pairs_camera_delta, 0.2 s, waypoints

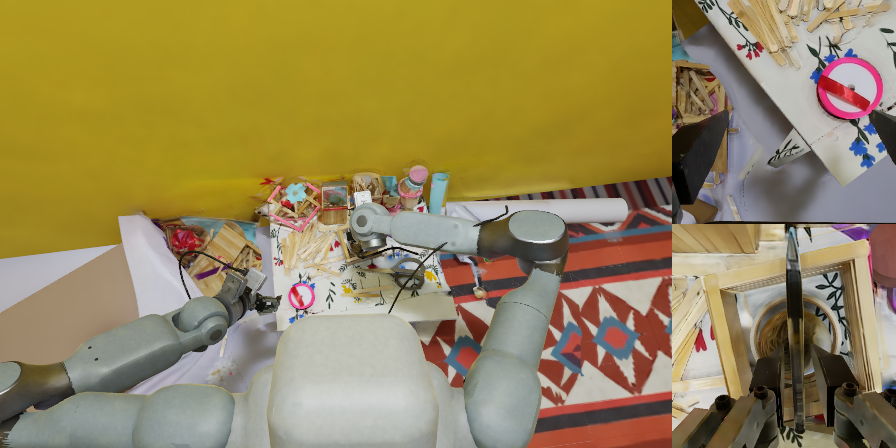R 72 46 1320, -2 17 99, 99 -13 4, 19. L -181 169 1193, 29 -9 95, 86 47 -21, 88. Camera 1287, -2 -40 -92

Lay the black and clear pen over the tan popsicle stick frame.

R: position x=+2 y=-2 z=-24 rotation rx=+0.0 ry=+0.0 rz=-0.1 grip=+1 | L: position x=+0 y=+0 z=+0 grip=+1
